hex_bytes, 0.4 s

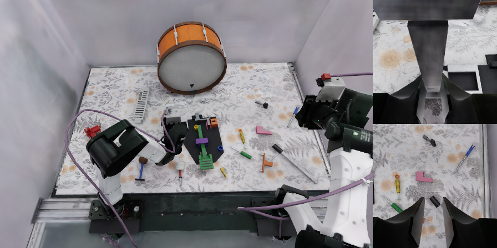R 377 592 382, -1 57 82, 100 0 1, 25. L -83 810 486, -12 29 95, 99 3 12, 18. Camera 853, -2 86 51, 100 2 0

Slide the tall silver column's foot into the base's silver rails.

800800800800800800B7B8007F080381181B80AFFF
